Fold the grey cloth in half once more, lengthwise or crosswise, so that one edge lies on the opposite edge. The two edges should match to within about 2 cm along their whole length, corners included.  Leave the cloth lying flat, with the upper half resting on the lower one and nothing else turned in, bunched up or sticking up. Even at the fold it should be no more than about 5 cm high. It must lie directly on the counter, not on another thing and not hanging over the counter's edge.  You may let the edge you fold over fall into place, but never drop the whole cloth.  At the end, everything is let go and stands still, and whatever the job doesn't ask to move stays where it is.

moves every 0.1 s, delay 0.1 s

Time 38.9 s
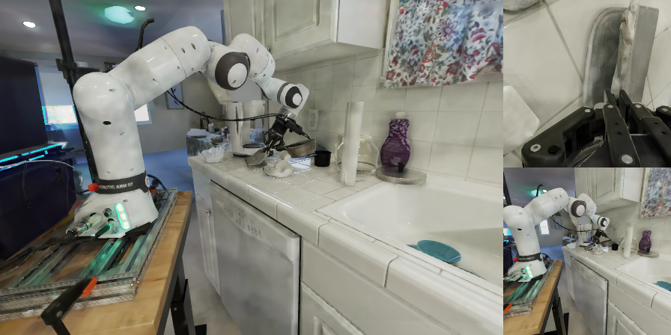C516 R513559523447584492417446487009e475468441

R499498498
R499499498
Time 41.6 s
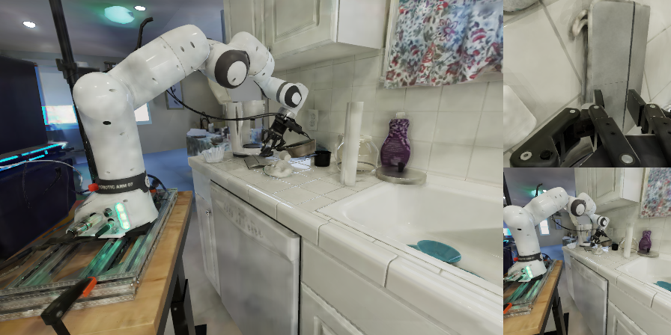C516 R513558523447585492416447487032e475467440

R509458500500500493509
R506466498500499494506
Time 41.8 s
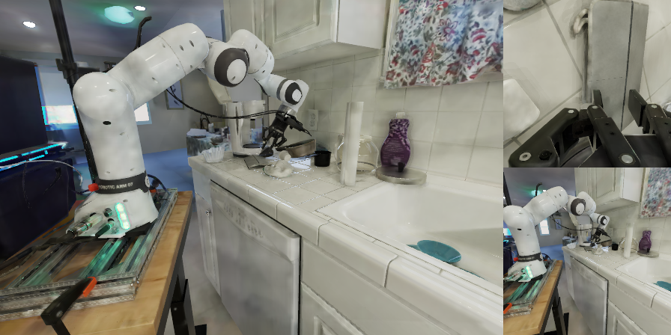C516 R515553524450586493415450487041e474465440

R501478496499499496500
R498491494
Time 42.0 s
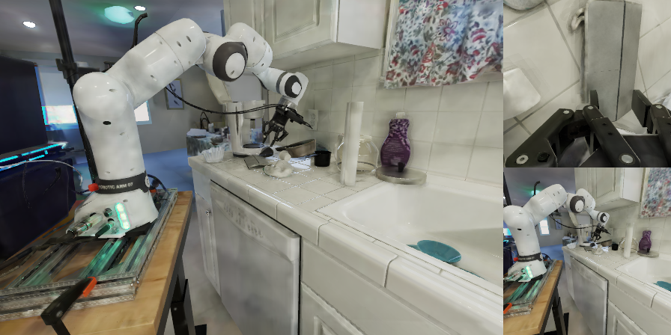C516 R516547524453588494413452487040e473462440

R498500494
R499503494
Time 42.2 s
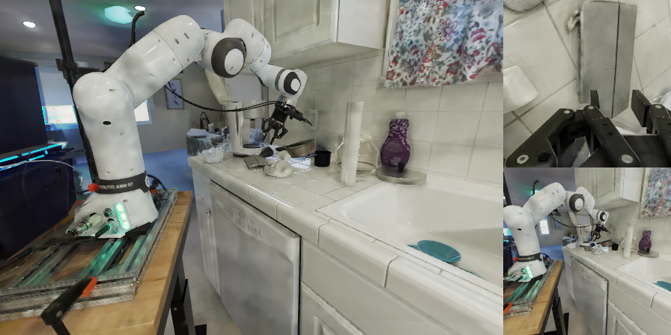C516 R515546524453588493413452487040e473460439

R501503495
R502501497
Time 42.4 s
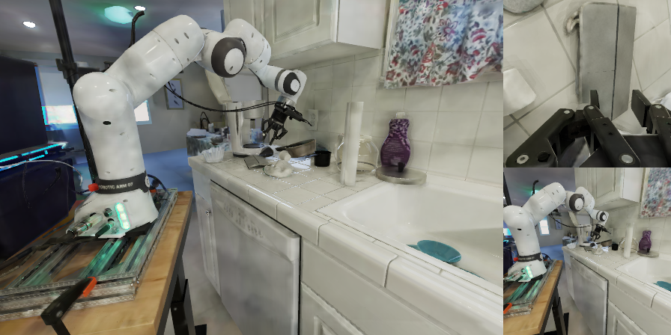C516 R515547523453588492413452487040e473460439

R502499498
R501499499
